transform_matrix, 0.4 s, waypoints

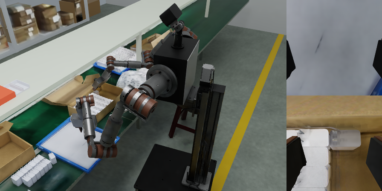R 768 -224 124, 57 -11 -82, -18 -98 0, 55. L 559 259 136, 7 -25 -97, -96 -27 0, 70. Base. Camera -246 1325 1286, 30 -77 -56, -93 -37 0
right matrix: 0.802 -0.181 0.569 0.768 -0.145 -0.983 -0.109 -0.224 0.579 0.005 -0.815 0.124; gripper: 0.055
left matrix: 0.263 -0.962 0.074 0.559 -0.929 -0.273 -0.248 0.259 0.259 -0.004 -0.966 0.136; gripper: 0.070
base: 0.000 0.000 0.000

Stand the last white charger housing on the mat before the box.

right matrix: 0.803 -0.187 0.565 0.771 -0.149 -0.982 -0.114 -0.227 0.577 0.007 -0.817 0.123; gripper: 0.054
left matrix: 0.264 -0.962 0.074 0.559 -0.929 -0.274 -0.248 0.260 0.259 -0.004 -0.966 0.135; gripper: 0.069
